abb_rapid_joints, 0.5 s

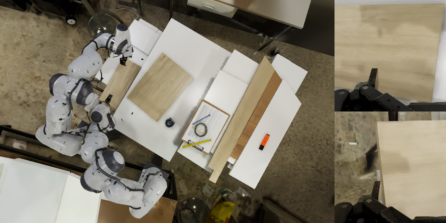R joints 80 42 -14 -116 17 180 142, 307 310 4, 27 32 -91, 96 -4 28, 88. L joints 4 53 0 -77 0 112 89, 658 345 16, -28 -2 -96, 96 5 -28, 88. Camera 412 -169 1309, 5 3 -100, 52 -85 0
T_ROB_R: MoveAbsJ [80.2,42.0,-13.5,-115.8,17.1,179.9,142.4], vmax, fine, tool0;
T_ROB_R: g_MoveTo 87.8;
T_ROB_L: MoveAbsJ [4.3,52.6,-0.3,-76.5,-0.2,112.3,88.9], vmax, fine, tool0;
T_ROB_L: g_MoveTo 87.8;

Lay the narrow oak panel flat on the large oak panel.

T_ROB_R: MoveAbsJ [78.2,50.3,-11.1,-110.4,18.2,183.1,142.3], vmax, fine, tool0;
T_ROB_L: MoveAbsJ [3.9,58.9,-0.3,-74.9,0.2,117.4,88.7], vmax, fine, tool0;
T_ROB_L: g_MoveTo 87.6;
